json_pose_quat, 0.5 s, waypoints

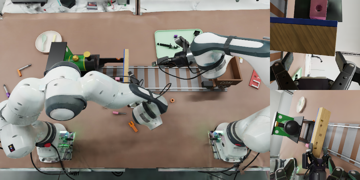R 326 -88 293, 10 79 -60, 27 -61 -75, 71. L 339 58 150, 91 41 -11, 8 9 99, 85. Camera -92 21 1039, 35 1 -94, 0 -100 -1
{"right": {"position": [0.326, -0.088, 0.293], "rotation": [0.432, -0.890, -0.100, -0.107], "gripper": 0.071}, "left": {"position": [0.339, 0.058, 0.150], "rotation": [0.374, 0.389, 0.635, 0.553], "gripper": 0.085}}

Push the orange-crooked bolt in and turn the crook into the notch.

{"right": {"rotation": [0.431, -0.890, -0.100, -0.107], "gripper": 0.070}, "left": {"position": [0.347, 0.062, 0.297], "rotation": [0.367, 0.374, 0.646, 0.555], "gripper": 0.086}}
